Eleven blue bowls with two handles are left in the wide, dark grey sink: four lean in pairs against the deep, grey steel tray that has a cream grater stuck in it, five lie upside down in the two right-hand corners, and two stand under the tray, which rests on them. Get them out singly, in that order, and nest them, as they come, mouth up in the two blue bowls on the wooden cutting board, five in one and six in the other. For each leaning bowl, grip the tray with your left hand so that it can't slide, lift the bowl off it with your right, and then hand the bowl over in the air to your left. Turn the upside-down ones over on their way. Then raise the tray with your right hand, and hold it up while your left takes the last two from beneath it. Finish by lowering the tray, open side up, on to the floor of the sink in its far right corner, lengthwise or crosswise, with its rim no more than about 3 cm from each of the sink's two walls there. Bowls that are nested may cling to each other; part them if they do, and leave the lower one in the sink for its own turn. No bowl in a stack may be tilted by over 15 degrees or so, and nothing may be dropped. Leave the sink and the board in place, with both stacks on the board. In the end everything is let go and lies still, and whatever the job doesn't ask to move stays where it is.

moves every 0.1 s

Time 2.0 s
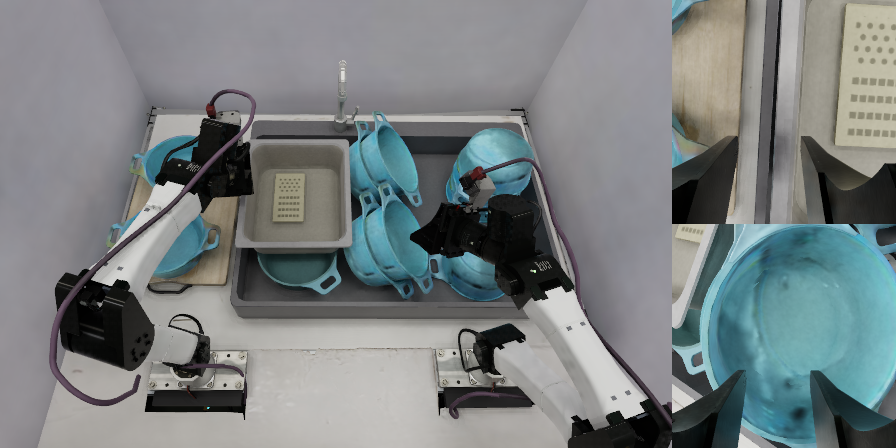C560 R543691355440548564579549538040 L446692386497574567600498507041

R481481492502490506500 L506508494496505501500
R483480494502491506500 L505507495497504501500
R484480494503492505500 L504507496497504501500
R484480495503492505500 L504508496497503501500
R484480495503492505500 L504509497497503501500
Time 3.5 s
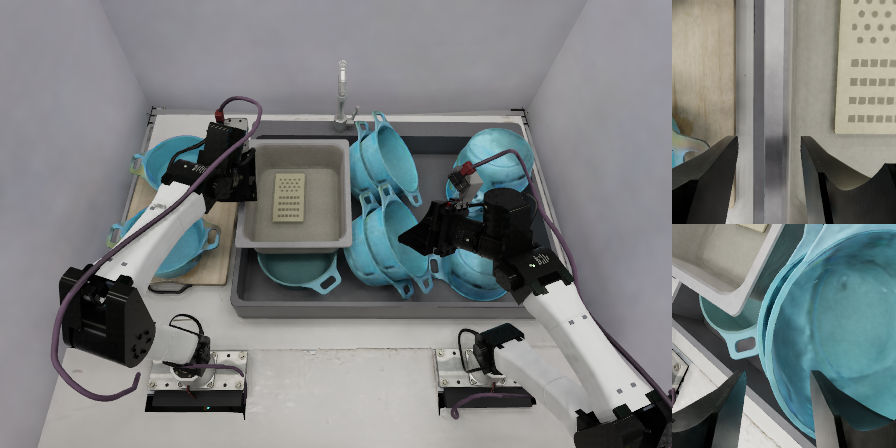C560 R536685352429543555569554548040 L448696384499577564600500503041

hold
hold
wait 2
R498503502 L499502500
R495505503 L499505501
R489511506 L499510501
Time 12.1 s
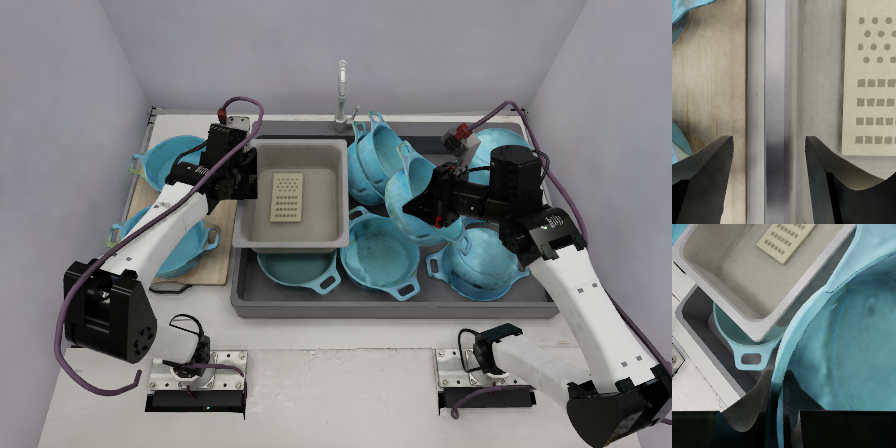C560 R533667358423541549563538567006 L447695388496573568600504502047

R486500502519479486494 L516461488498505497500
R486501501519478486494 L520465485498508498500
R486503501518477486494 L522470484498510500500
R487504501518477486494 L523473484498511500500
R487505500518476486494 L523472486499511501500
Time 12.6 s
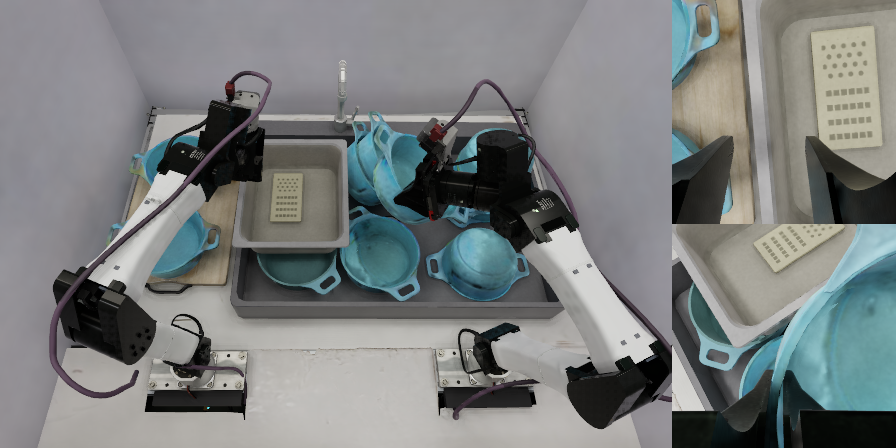C560 R529665361420542543552515584006 L452679389500568573599508493047

R487505499518475486494 L523472488499511501500
R487505499518475487494 L523473489499511501500
R486505499518474487494 L523473489500511501500
R486507499518474487494 L523473488500512501500
R486507499517474487494 L523473488500512501500
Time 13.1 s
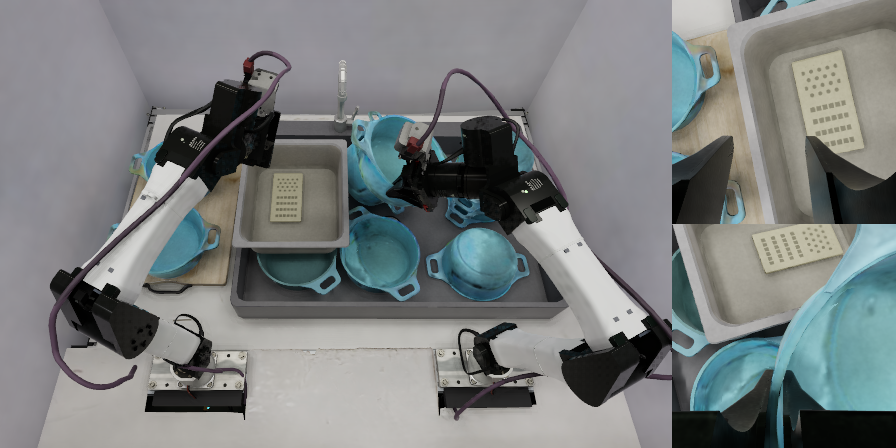C560 R524664364417546532529486595006 L460662391507560579596516479047

R486508499517474488494 L524473489500512501500
R486508499517473488494 L524474490501512501500
R485509499518473489494 L526475489501512501500
R483509499518472489494 L526475489501512501500
R482510498518472490494 L527475490502512501500
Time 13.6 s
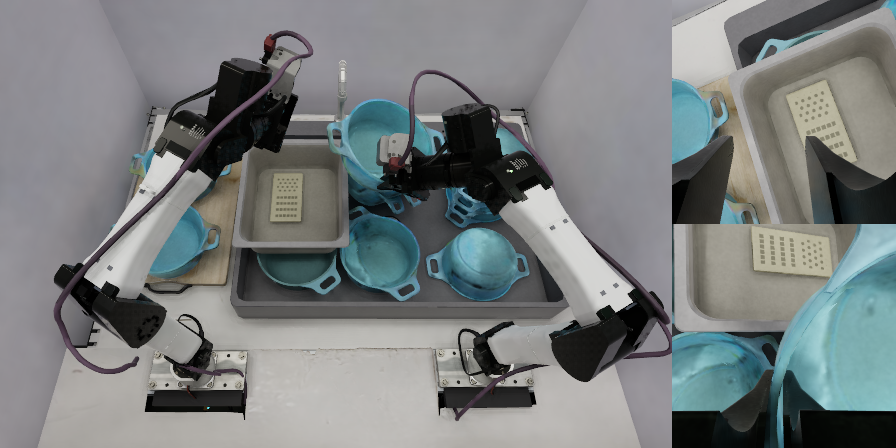C560 R520664367417551522502463593006 L468648392515552584592524468047

R481509498517472490494 L528475491502512500500
R480510498517473491494 L528479491502511500500
R481509497515475492494 L527482491502510499500
R484509494512478494494 L523489490500509499500
R484509494511479494494 L520493491499508498500
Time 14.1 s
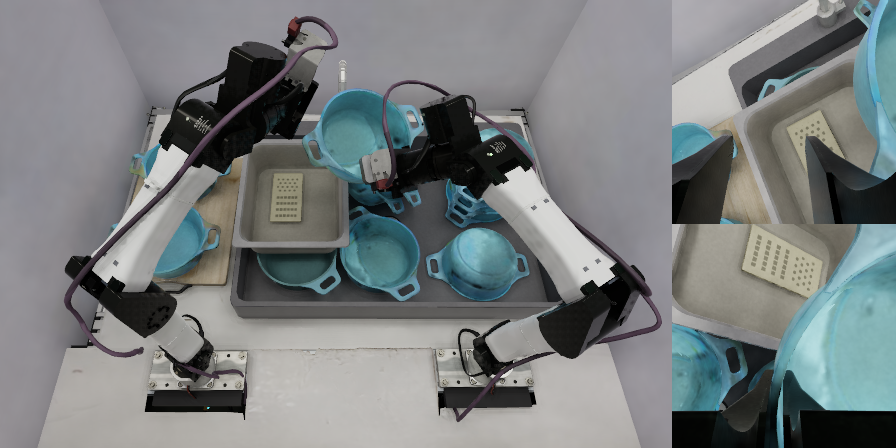C560 R514666371418556513477446581006 L477637393522544587587532461047

R483509493510480495494 L518494492499507498500
R482509493509481495494 L517495491498506497500
R485509492506484496494 L516498491498505497500
R488509492505486497494 L514500491497505496500
R489508493505487497494 L511502490496504496500
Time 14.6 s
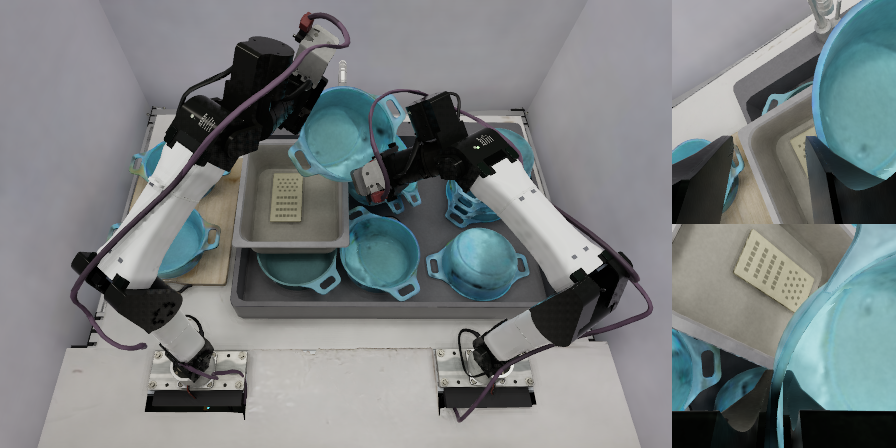C560 R510666372419558508463438570006 L480634393524541588584536460047

R488508493505487497494 L511502491496504495500
R488508493504488497494 L512502491496504495500
R489509492503489497494 L511504491496504495500
R491509492502490497494 L510504491495504495500
R493509492501492497494 L509504491495503494500
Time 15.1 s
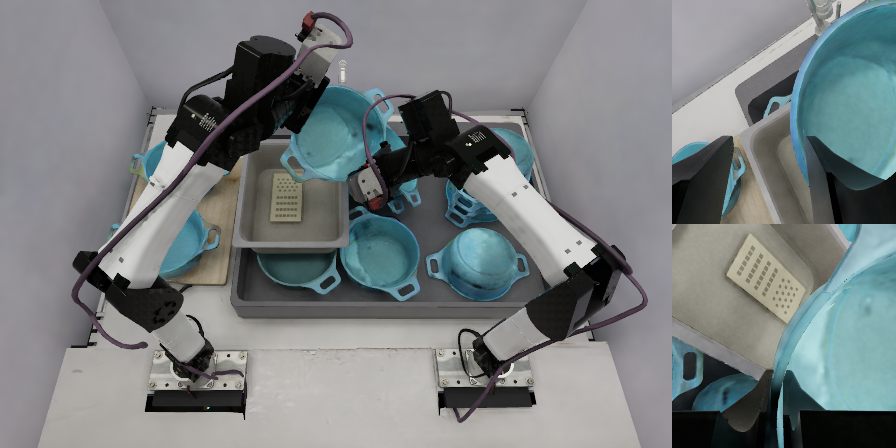C560 R507666372419559506456434562006 L480633393525541588584537459047

R494508492499493498494 L509504491495503494500
R496509491498494498494 L509506491495503494500
R497508491498495498494 L509506491495503495500
R497509491498495498494 L507505492495503495500
R497508491497496498494 L505504494496502496500
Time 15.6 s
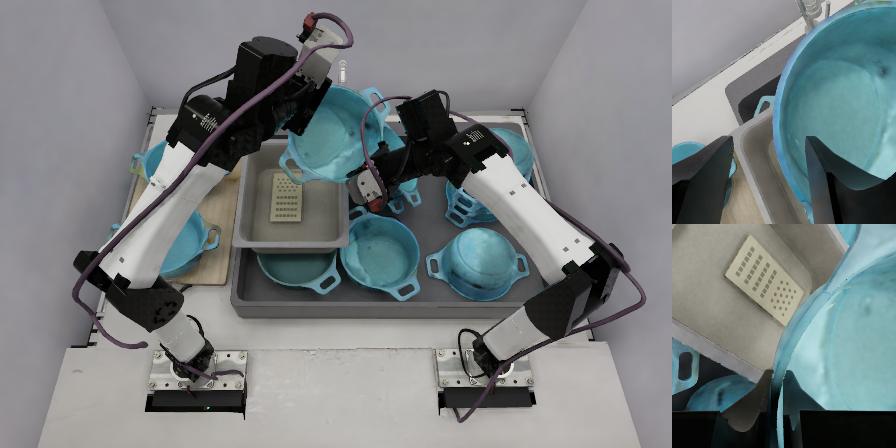C560 R507667372420559504454434560006 L482634392527542586584533457047

R497508492497496499494 L502502496498502498500
R498506493497497499494 L501499498
R499503495 L499498499
R499500496 L498498500
R498499497 L498498500
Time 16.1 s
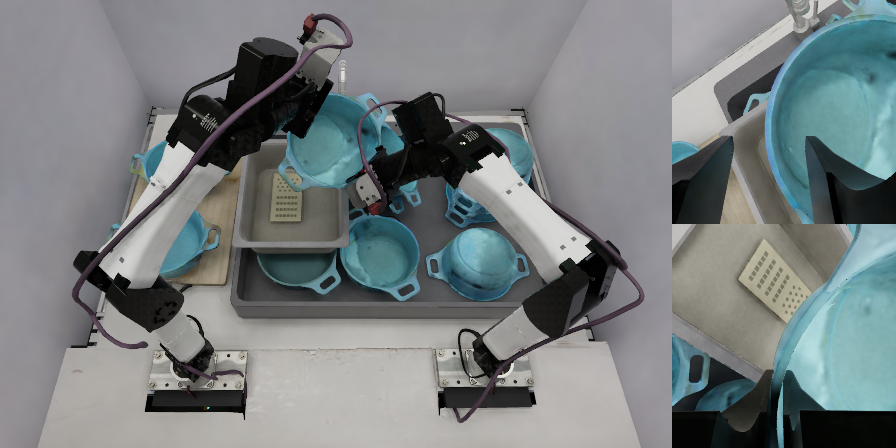C560 R506669370421561501452436560006 L483635391529544585584531455047

R498499498 L498498500
R499499499 L498498500
L498498500
L498498500
L498498500
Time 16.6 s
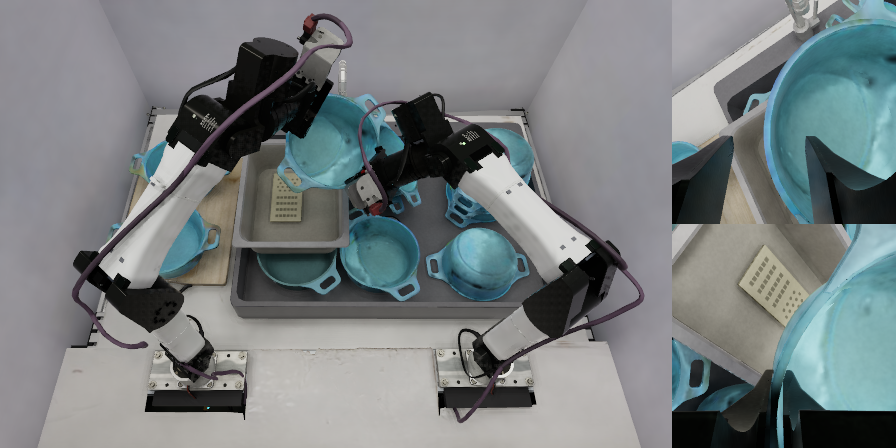C560 R506669370420561500452436560006 L483634391530543585584531455047

L498498500
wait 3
L501501501
L501502501
L501502501
L500501501
L500501501
hold
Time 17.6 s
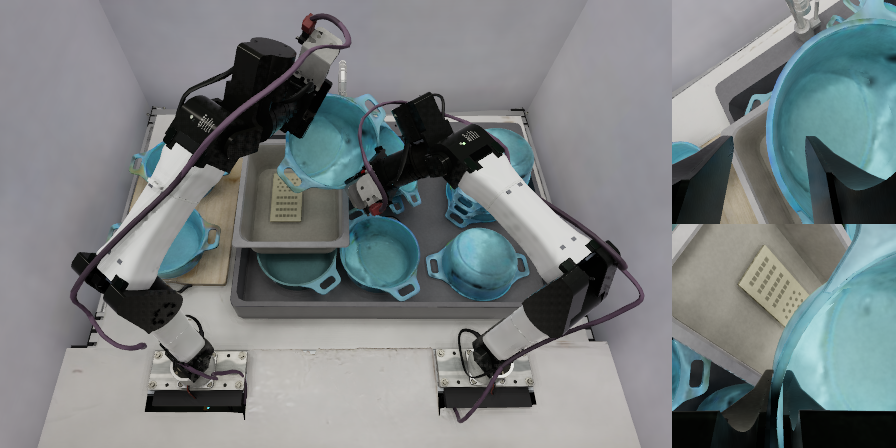C560 R506669370420561500452436560006 L483634390530543585584531455047

hold
hold
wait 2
L500503503500499499500
L500506505
L500513509499499499500
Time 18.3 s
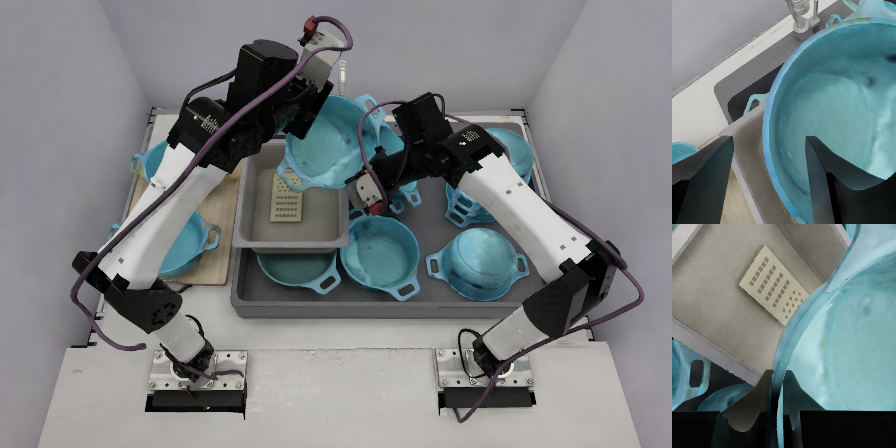C560 R506669370420561500452436560006 L483636391529544585584531455047

L500517512499499498500
L499521517499499497500
L497523520500498496500
L499520520501499495500
L500516518502499495500
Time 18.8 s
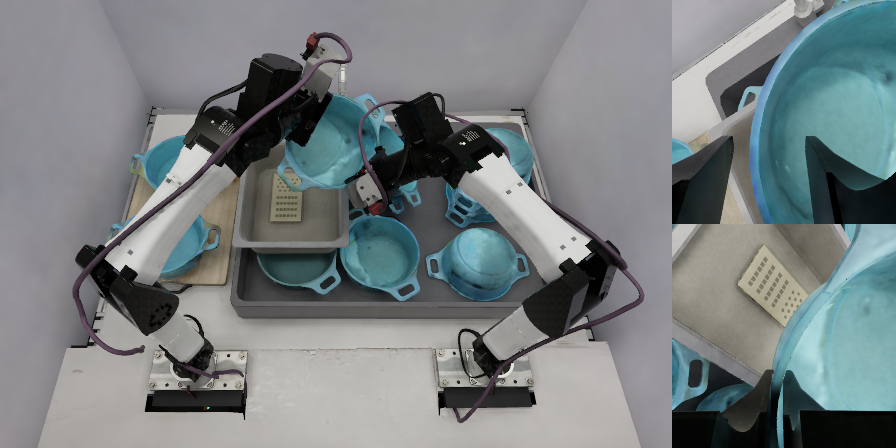C560 R506668370420560500452436560006 L482648397527547584584531456047

L501507514503500495500
L501501511503500495500
L500496507503500496500
L499494504502500496500
L498494502502500497500
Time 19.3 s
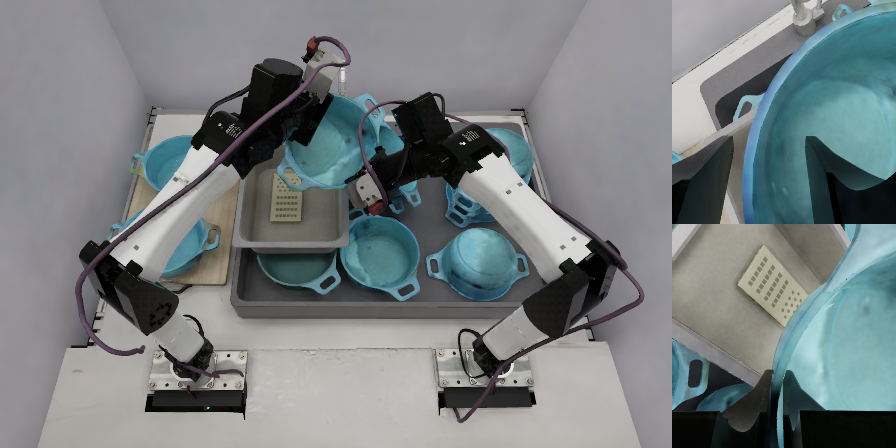C560 R506668370420560500452436560006 L483651400528545585585529456047

L498495501
L497496500
L497497501
L498498501
L499499500
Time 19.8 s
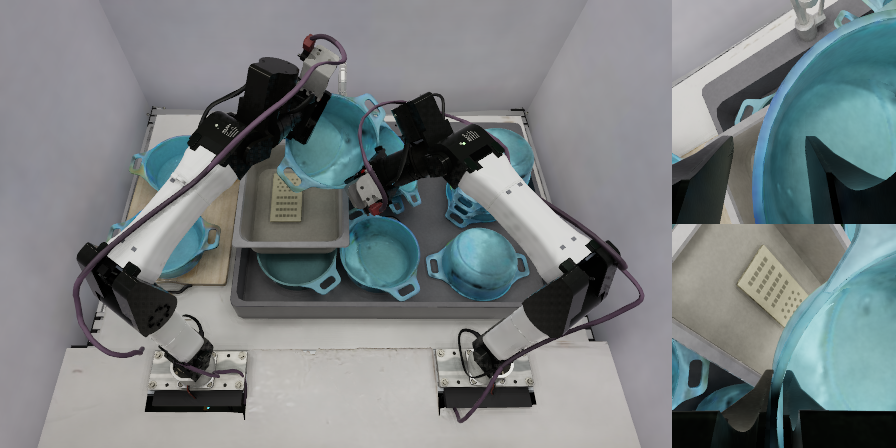C560 R506668370420560500452436560006 L483649400529543586586529457047

L500500500499501500460
L501501499499501500460
L500501500499500500465
L499501500499500501490
L499501500500500501490
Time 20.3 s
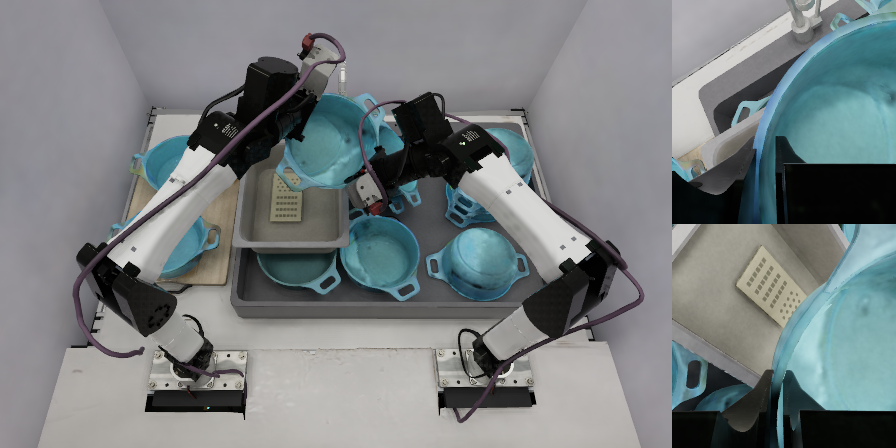C560 R506668370420560500452436559006 L483649400530543585586527456011

L499501499500500501490
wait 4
R501501500500500500525
R500501500500500500525
R501501500500500500523
R501503498 L500498500500500499493
R502503498 L501496501500500499493
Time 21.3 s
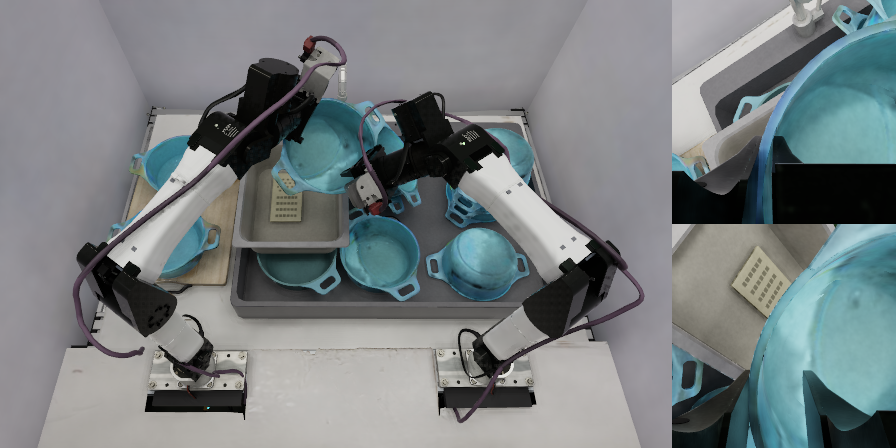C560 R505668370420559501452434558031 L482651400529545585585529456008

R501503497 L501496501501500499493
R501502498 L501496501
R501502498 L501495501
R501502499 L501495501
R503500498 L501495501
R504498496 L501495501
R510490493499501499508 L501495501
R514483488499500499508 L501495501
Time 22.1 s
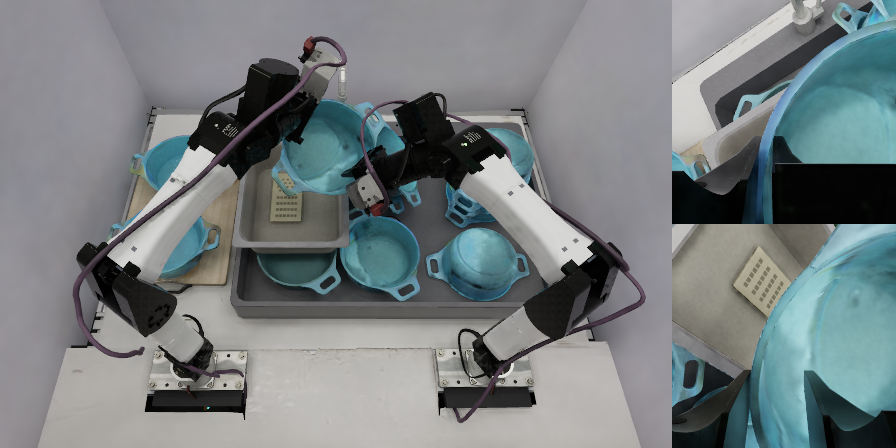C560 R506667369420560501452435559035 L482651400529545584585529456008

R521478485497502499506 L498495501501498498493
R525473484496505499500 L495495500501497498493
R525479484492510500500 L484493497501493496493
R524487483488514500500 L472492495500489494493
R521498487485517500500 L458492492500484492493
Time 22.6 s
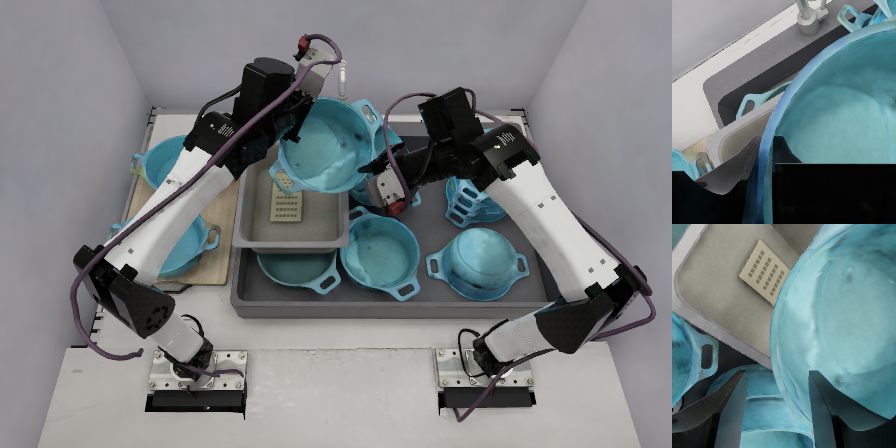C560 R514658365419558505458435564038 L479649399527544586587527459008

R519508492484519499500 L449495490499480492493
R517516496483519498500 L451500490498480493493
R515519500484520498500 L452505491496480493493
R514516503486520499500 L453511492495480493493
R513513504487520499500 L453514493495480493493
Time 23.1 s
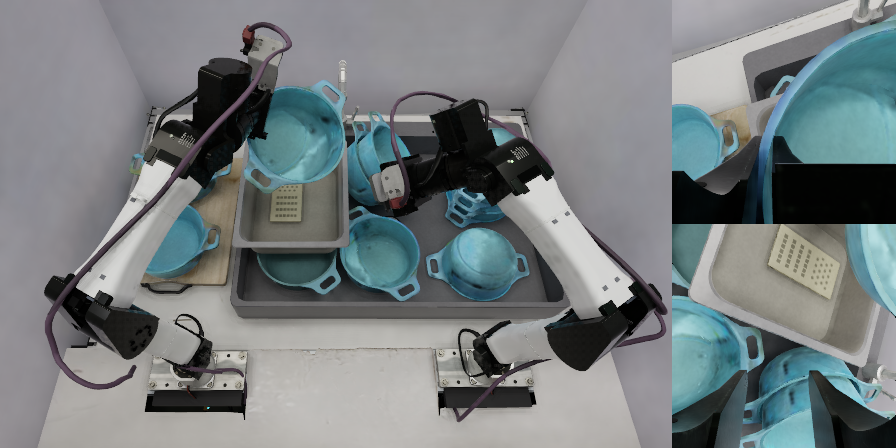C560 R520662361421560511471448580038 L461645396512541591596520479008

R513512505488520500500 L452517493495479493493
R513513506488521500500 L451516493496479492493
R513515506488520500500 L455515494496480492493
R513515507488521500500 L454517496497479492493
R513515508488521501500 L454519497497479492493
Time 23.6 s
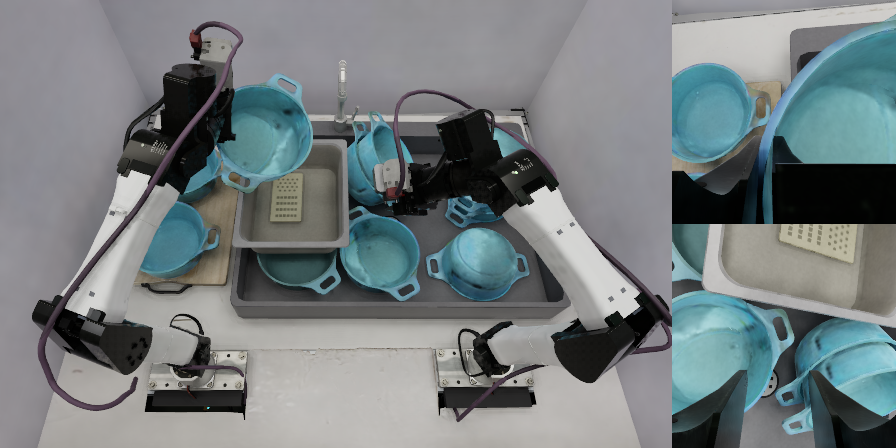C560 R524667361424562518488459590038 L444648394494542590599512501009

R512515508489520501500 L458521498497481492493
R512516509489521501500 L457521500497480492493
R512516509489521501500 L458521501498479491493
R511516509490520501500 L462520501499480492493
R512517510490521501500 L461523502500479492493
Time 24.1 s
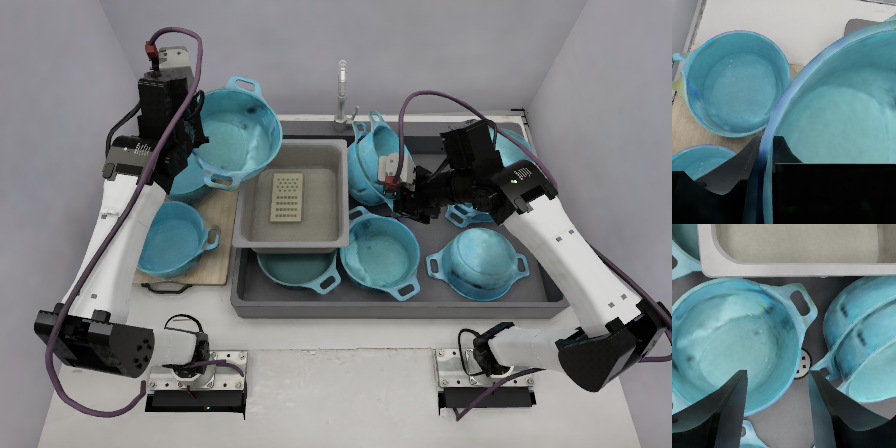C560 R528673361428565525508471596038 L427654393477547585597505523009

R513518511490521501500 L461523504501479491493
R512517511490520501500 L463520506502480492493
R512519512490521501500 L462521508503479492493
R512520512490521502500 L463524510503479492493
R511519511491520501500 L467526511503480492493
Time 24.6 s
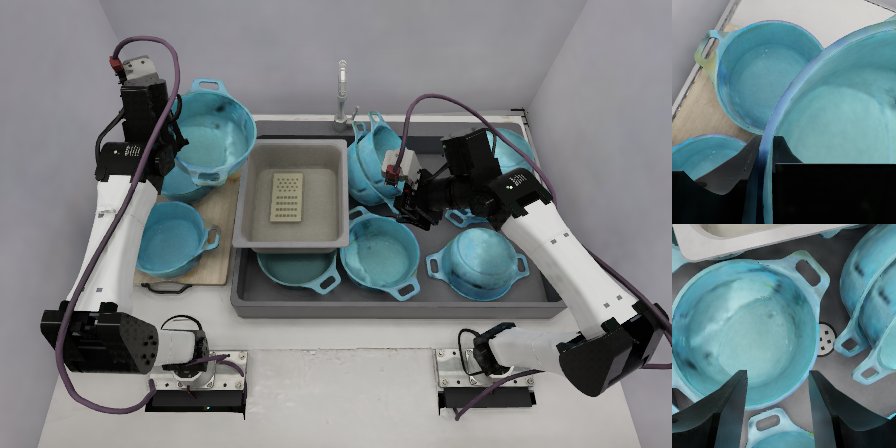C560 R533680362434568531528484595038 L413661393462549579590498544009

R512519512491521502500 L466532513502479492493
R512520513491521502500 L466536516502478492493
R511520513492520502500 L468535516502479493493
R512521514491521502500 L467538516501478493493
R511522515491521502500 L467538515502478493493
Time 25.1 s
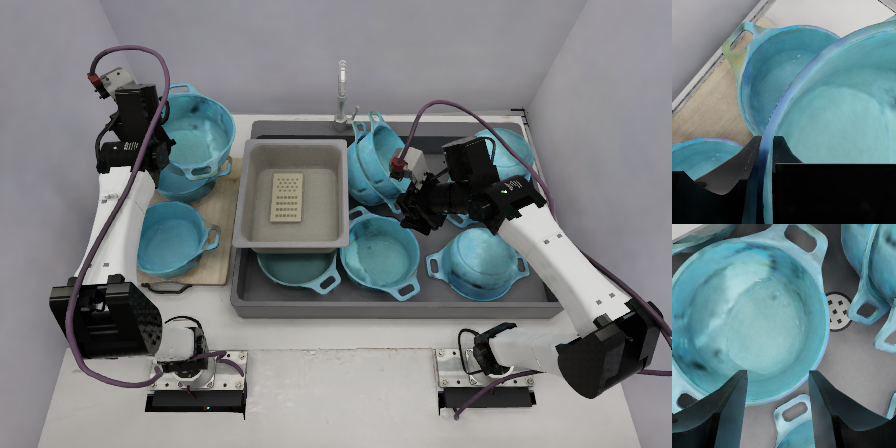C560 R537688364440571536547495588038 L402671397449552569577492563009

R511521515492520502500 L469535514503479494493
R512525516491520501500 L469540514503478494493
R512527516491521501500 L470542514503477494493
R511527516491520501500 L473539514503478494493
R512530517490520501500 L475541512503480495493
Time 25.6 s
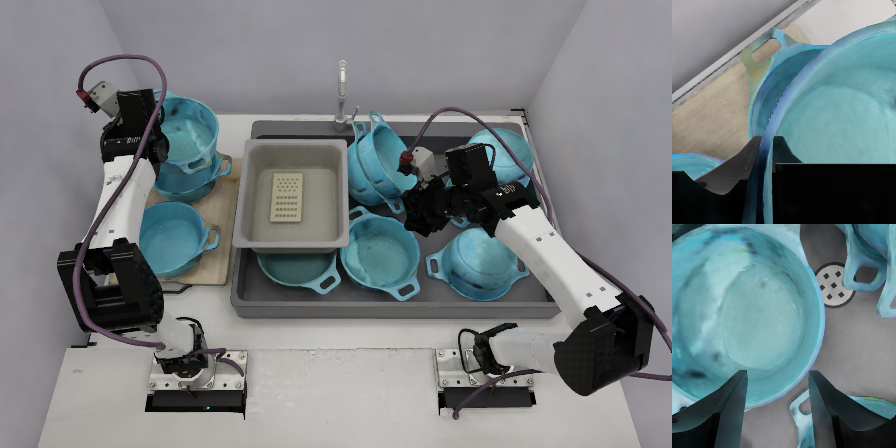C560 R541696367446574540564505576038 L392684401439555557562487578009

R511529517491520501500 L478539509502482496493
R511528517492519501500 L481536507503484497493
R508522514494515500500 L485529505502487498493
R508519514495514500500 L488527503502489499493
R507517514495512500500 L490523501501491499493
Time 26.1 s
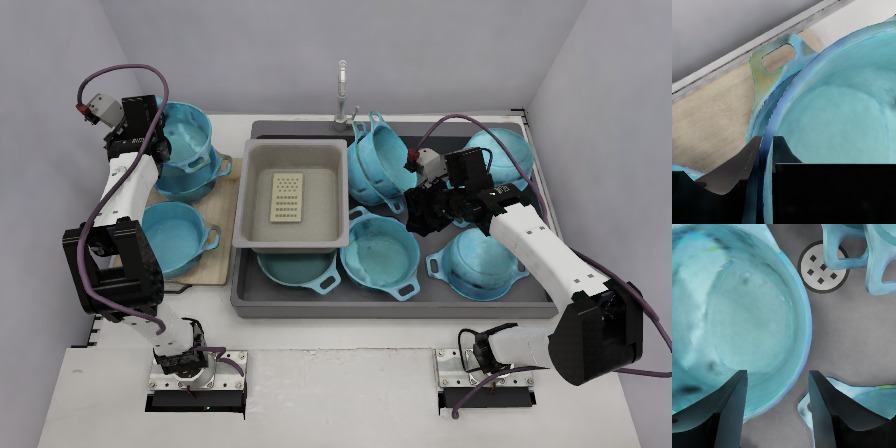C560 R544703370452577542576512564038 L388692404435556551552484584009

R508519513495512500500 L491523500501492500493
R507518511495511500500 L491523499500492500493
R506517510496510500500 L491523499500493500493
R505513509497508499500 L492519499499493500493
R505513509497508499500 L493518498499494500493
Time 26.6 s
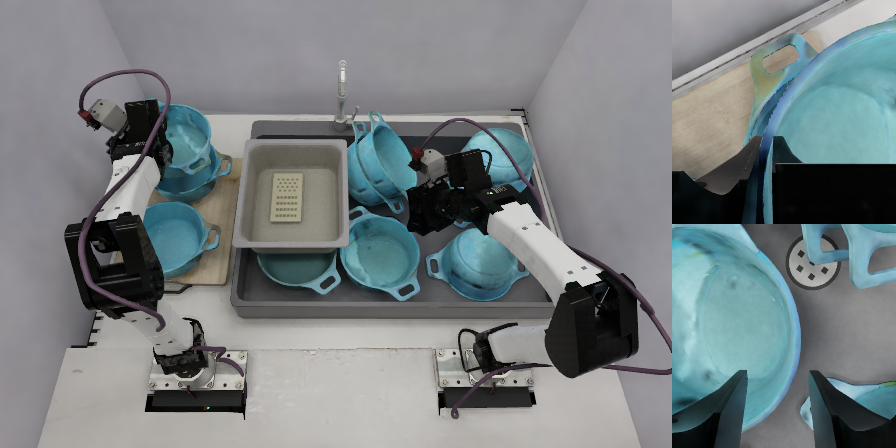C560 R545707371454578543581516557038 L387696405434556550549482585009

R506514509496508499500 L493517498499494500493
R507515509496508499500 L494517497500495500493
R506514508497507499500 L494516497499495501493
R505511506497505498500 L494516496499495500493
R503509506498504498500 L494513497499495500493
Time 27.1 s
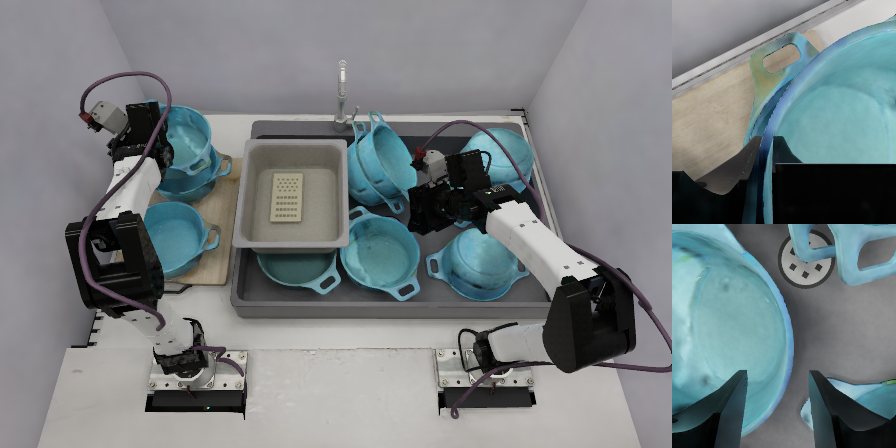C560 R546709372456579543583518553038 L387697405434556550549482585009

R503507506499504498500 L494513497499495501493
R503507506499504498500 L494513497499495501493
R503506506499503498500 L495512497498496500493
R502506505499503499500 L496509497498497500493
R502504503 L497504498
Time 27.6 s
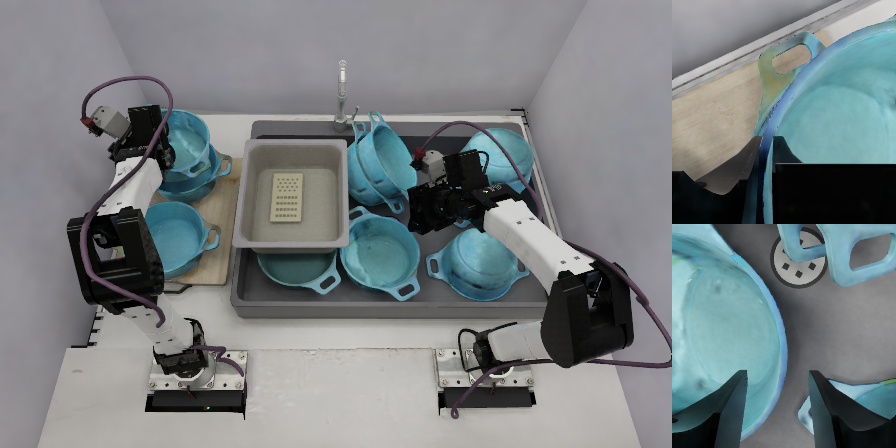C560 R547711373458580543584517551038 L386700404432557547546483587009

R501500502 L499500498
hold
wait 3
L502503500500500498493
L502506500501500497493
L502514500501500495493
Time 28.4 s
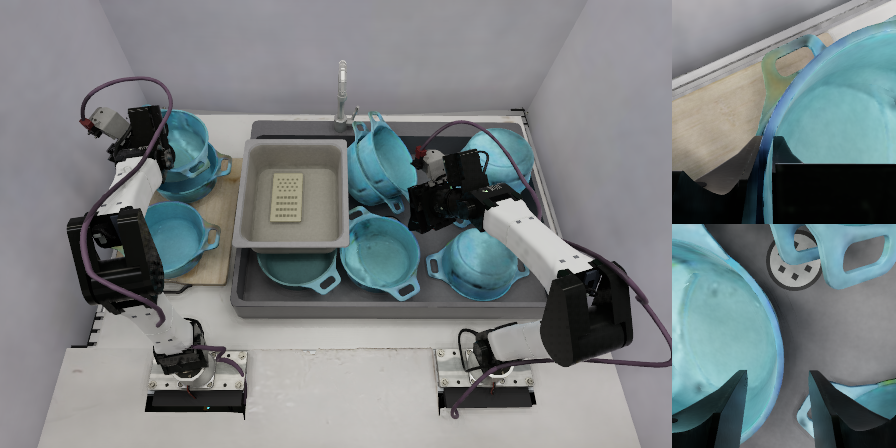C560 R547711374458580544585517550038 L385701404432557546544482588009

L502522500501501494493
L503527502501501493493
L504528505502502494493
L505525508502503495493
L505521508503503496493
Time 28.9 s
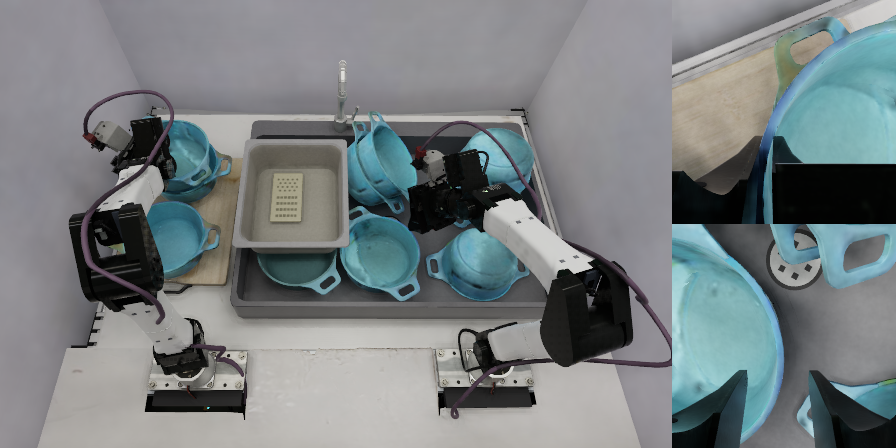C560 R547711374458580544585517550038 L385709403433559545542481589009

L505518506501503496493
L504517505500503497493
L503514504500502497493
L503513504500502498493
L503510503500502498493
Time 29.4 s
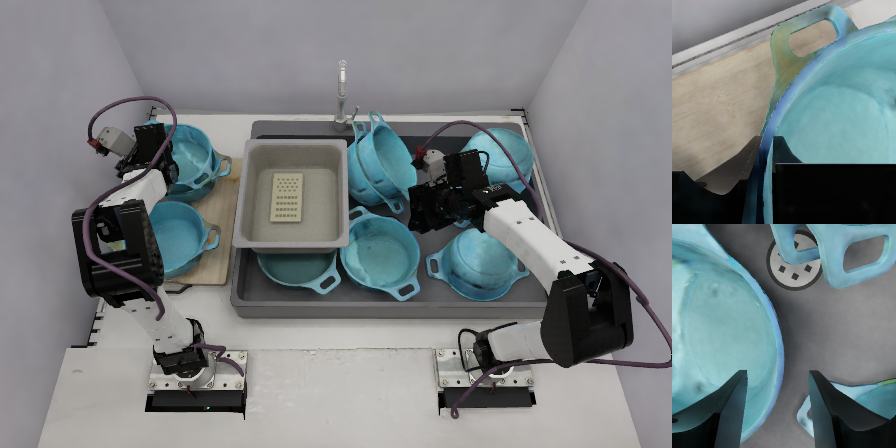C560 R547711374458580544585517550038 L385713403434560546542479588009

L503509503500502498493
L503507503500502498493
L503506503500502498493
L503505502500502498493
L503505502500502498493
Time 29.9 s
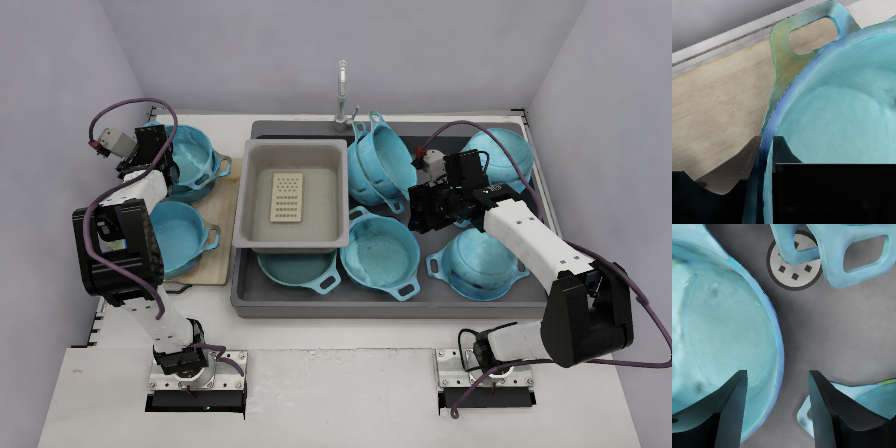C560 R547711374458580544585517550038 L386714403434560546542479588009

L503505502500502498525
L502504502500502498525
L502502501499502499523
L501505497497502499500
L501506495496501500500
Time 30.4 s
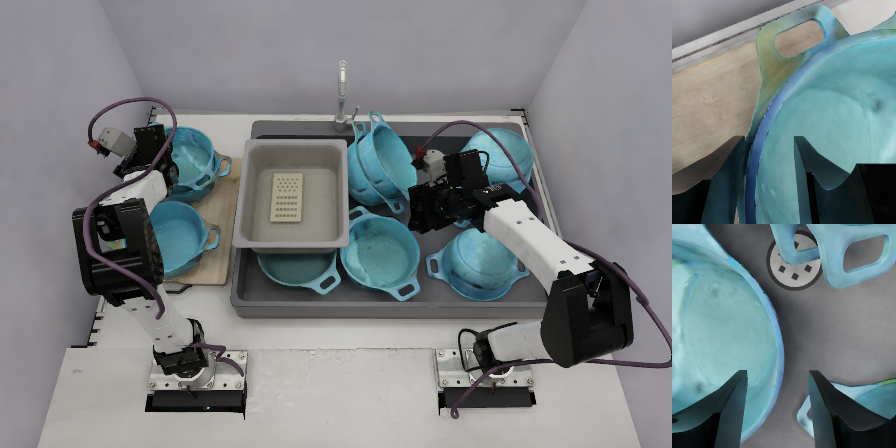C560 R547711374458580544585517550038 L386714405436559549543475587033

L501505495496501500500
L501505495496501500500
L501505495496500500500
L501505495496500500500
L500501496497500500500
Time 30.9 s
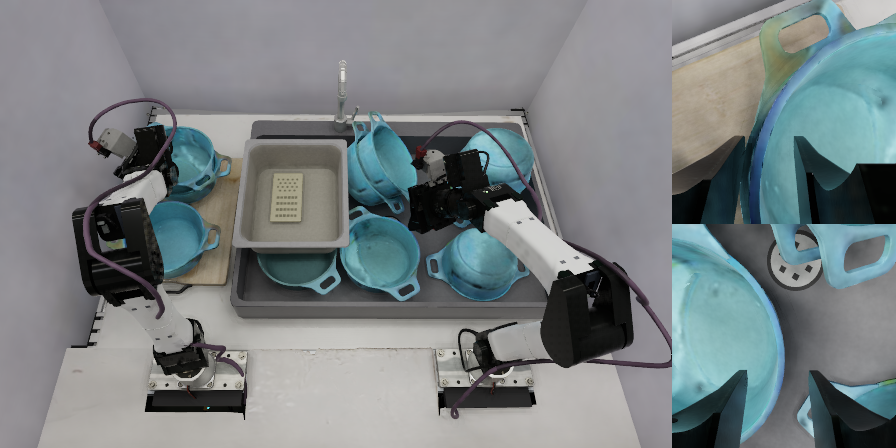C560 R547711374458580544585517550038 L386715404436560548543477587033

L499495497
L498482496499501501510
L497469495500501501510
L501453494501503501508
L506436494503506502500
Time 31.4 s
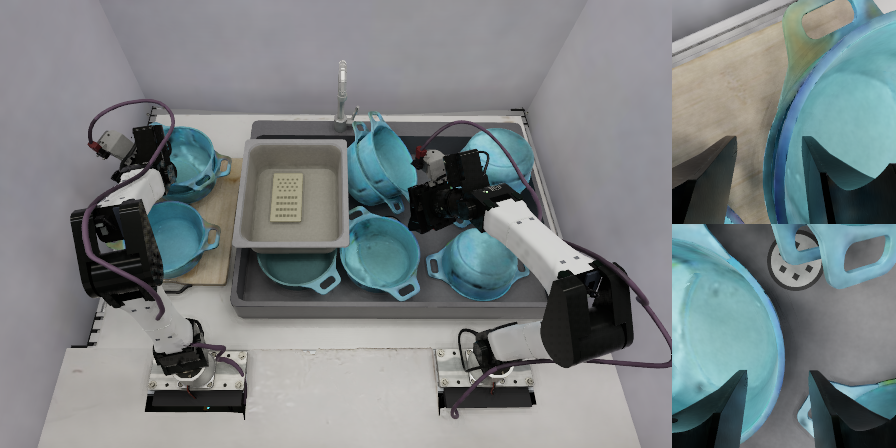C560 R547711374458579544585517550038 L386714401437564544544482588042

L519432493503512502500
L530439491501517503500
L541455489497522502500
L549467489495525502500
L542475493496521502500
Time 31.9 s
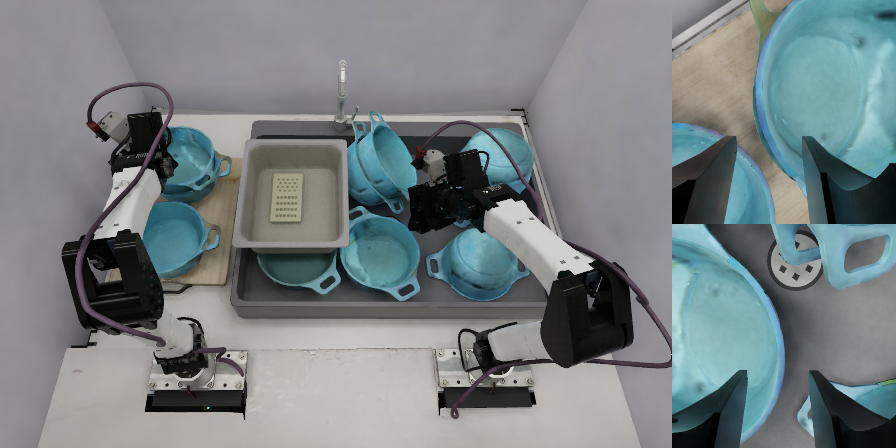C560 R547711374458580544585517550038 L396699397446565553560485579043

L542475493497522502500
L543475492497522502500
L537476493498519502500
L541475492499521502500
L542475491499522502500
